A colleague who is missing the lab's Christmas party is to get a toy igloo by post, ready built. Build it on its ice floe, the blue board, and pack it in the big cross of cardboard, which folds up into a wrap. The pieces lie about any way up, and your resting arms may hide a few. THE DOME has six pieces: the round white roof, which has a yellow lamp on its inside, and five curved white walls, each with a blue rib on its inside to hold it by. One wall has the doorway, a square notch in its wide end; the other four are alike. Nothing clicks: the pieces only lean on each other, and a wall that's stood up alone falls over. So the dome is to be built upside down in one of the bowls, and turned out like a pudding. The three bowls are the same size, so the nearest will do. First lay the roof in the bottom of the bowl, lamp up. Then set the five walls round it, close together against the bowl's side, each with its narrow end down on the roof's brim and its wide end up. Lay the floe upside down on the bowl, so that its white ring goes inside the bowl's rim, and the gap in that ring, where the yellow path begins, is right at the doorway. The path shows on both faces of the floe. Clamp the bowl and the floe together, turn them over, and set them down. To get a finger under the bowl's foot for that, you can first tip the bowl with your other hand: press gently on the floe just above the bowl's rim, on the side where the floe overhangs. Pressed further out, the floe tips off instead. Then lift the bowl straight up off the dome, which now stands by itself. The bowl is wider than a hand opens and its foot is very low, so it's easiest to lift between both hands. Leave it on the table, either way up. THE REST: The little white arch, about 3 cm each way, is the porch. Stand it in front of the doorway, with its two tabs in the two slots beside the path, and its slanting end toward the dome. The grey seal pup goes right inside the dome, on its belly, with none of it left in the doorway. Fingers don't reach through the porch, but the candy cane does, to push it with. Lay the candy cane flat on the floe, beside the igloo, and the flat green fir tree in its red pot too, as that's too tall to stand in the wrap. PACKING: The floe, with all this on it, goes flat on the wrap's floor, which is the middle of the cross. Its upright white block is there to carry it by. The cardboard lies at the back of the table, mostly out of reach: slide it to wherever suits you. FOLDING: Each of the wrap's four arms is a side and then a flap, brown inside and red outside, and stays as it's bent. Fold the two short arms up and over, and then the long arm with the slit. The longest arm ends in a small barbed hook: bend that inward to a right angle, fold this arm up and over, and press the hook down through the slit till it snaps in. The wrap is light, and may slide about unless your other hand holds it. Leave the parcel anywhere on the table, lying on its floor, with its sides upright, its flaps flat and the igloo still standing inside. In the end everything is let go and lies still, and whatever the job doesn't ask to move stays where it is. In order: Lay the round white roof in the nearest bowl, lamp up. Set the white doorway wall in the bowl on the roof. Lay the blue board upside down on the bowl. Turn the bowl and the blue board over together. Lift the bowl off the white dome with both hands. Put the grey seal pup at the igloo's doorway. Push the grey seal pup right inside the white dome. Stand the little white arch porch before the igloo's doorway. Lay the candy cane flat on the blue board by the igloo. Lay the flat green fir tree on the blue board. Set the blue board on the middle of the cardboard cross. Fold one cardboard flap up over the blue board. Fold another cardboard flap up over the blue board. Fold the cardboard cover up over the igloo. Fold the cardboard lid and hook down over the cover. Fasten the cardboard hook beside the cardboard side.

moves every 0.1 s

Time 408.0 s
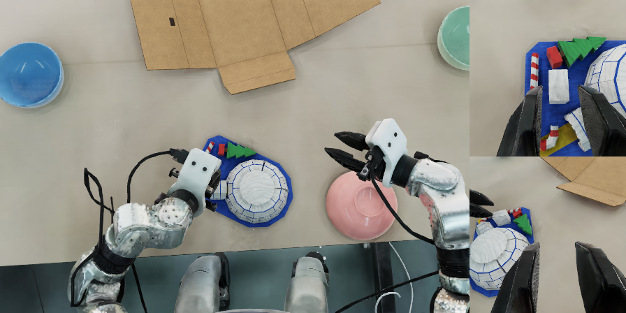C577 R545671297423542547558517580028e587656230 L497692290533568565589500455029e450674239

L503512504495500503500
L503511505495500503500
L502507503497501502500e500494506
L502507502497501502500e498494506
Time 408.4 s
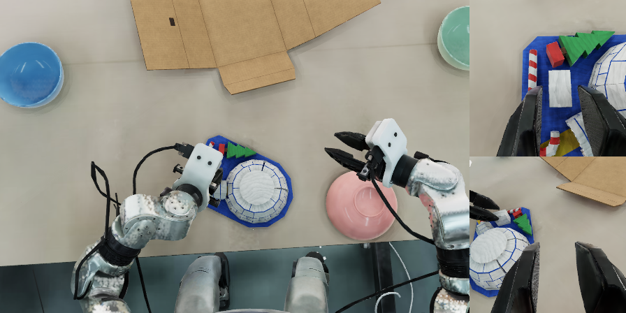C577 R545671297423542547558517580028e587656230 L497695292531572562589500455029e452673241

L502506503497500502500
L503506503497500501500
L503506502497500501500
L503505503497500501500
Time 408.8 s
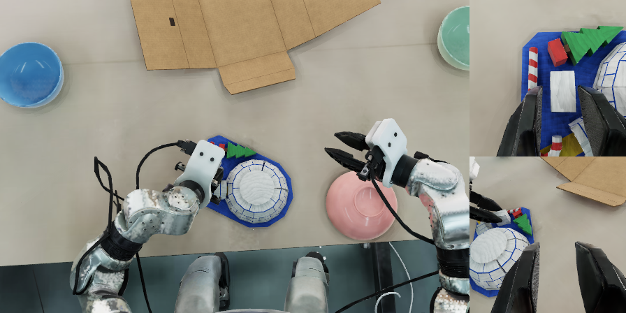C577 R545671297423542547558517580028e587656230 L498698293529575559589501455029e452672243

L503503503
L502501501
L501500500500501500471
L501499501501501500471
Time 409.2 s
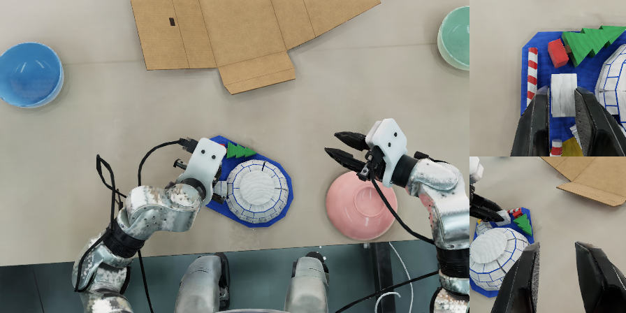C577 R545671297423542547558517580028e587656230 L498699293528576558590501455018e453672243

L501499501501501500483
L501499500501501500483
L501499500500501500483
hold
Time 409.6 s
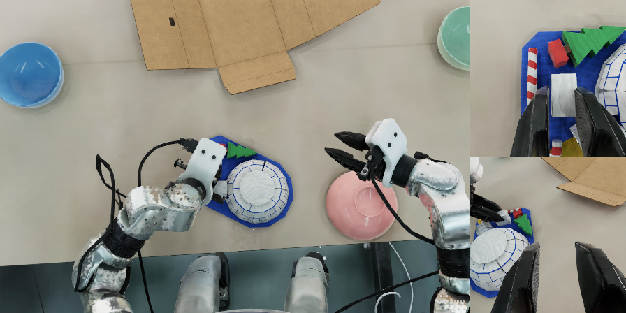C577 R545671297423542548558517580028e587656230 L498699293529576558589501455018e452672243

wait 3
L501499501501502500490
L502499501501504500490
L503499501501506500490
L503499501500507500490
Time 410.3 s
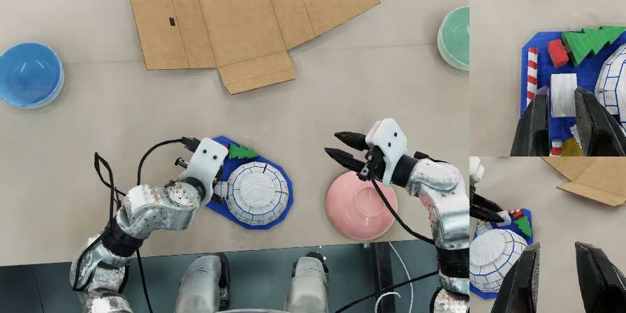C577 R545671297423542548558517580028e587656230 L499699293532576556587501450018e452671244

L503499501500509500490
L504499501501510500490
L505499501501511500490
L505499501501512500490
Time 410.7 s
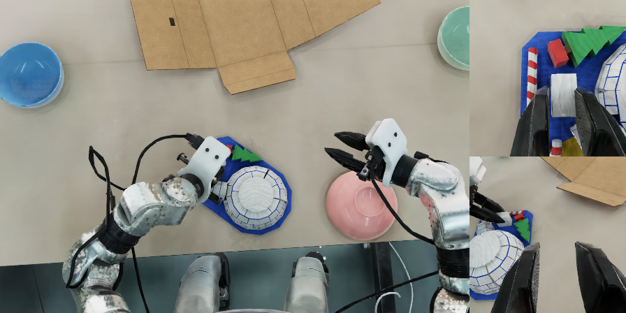C577 R545671297423542548558517580028e587656230 L500698293539576552579501439018e450668245

L506499502501513500490
L506499502501514500490
L506499502501515500490
L506499502501515499490
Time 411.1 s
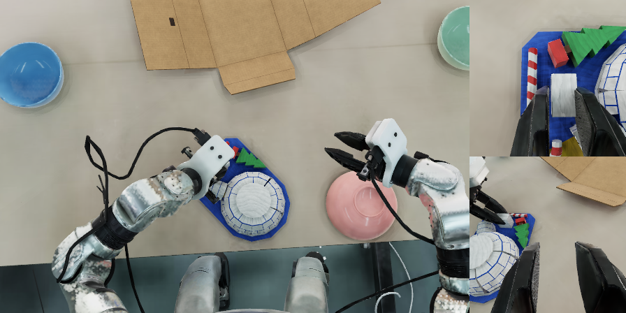C577 R545671297423542548558517580028e587656230 L502698293547577544567501426018e448663248

L506499502501515499490
L506499503501516499490
L506499503501516500490
L507499502501516500490
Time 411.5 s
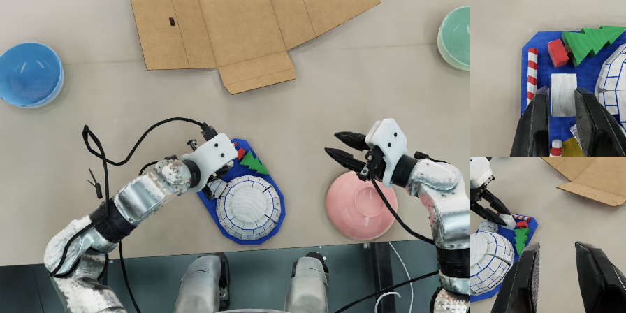C577 R545671297423542548558517580028e587656230 L504699293555577533551500414018e447659250

L506499502501516500490
L505499502501516499490
L505499503501515499490
L505498502501515500490
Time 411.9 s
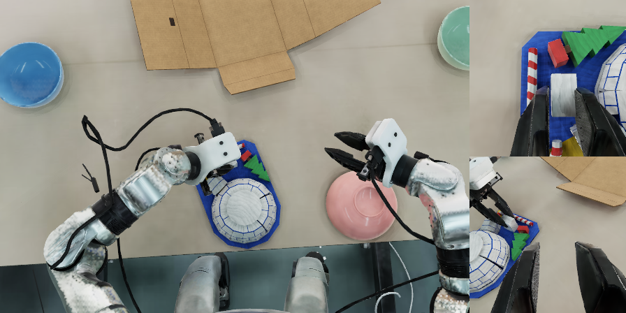C577 R545671297423542548558517580028e587656230 L505699293560576522534500406018e448656252

L505498502501515500490
L506499501501514500490
L506498502501513499490
L505498502501512499490
